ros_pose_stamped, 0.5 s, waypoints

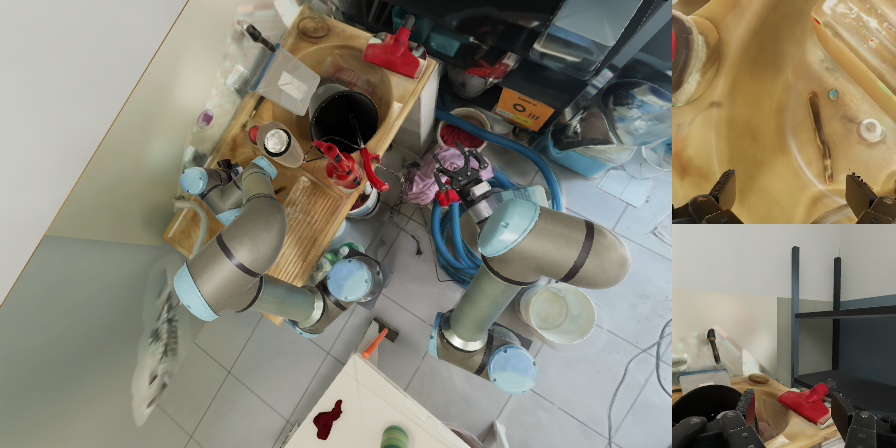R 443 151 427, 57 82 0, 82 -57 0, 65. L 109 783 266, 19 18 -96, -70 -66 -26, 88. Camera 108 74 1407, 1 26 -97, 45 -86 -23
right_pose: {position: {x: 0.4428, y: 0.1515, z: 0.4274}, orientation: {x: -0.626, y: -0.328, z: -0.626, w: 0.330}}
right_gripper: {position: 0.0645}
left_pose: {position: {x: 0.1092, y: 0.7829, z: 0.2663}, orientation: {x: -0.909, y: 0.395, z: -0.053, w: 0.123}}
left_gripper: {position: 0.0876}

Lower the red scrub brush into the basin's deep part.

right_pose: {position: {x: 0.4429, y: 0.1512, z: 0.4271}, orientation: {x: -0.627, y: -0.328, z: -0.625, w: 0.329}}
right_gripper: {position: 0.0641}
left_pose: {position: {x: 0.2146, y: 0.8069, z: 0.2772}, orientation: {x: -0.791, y: 0.609, z: -0.019, w: 0.053}}
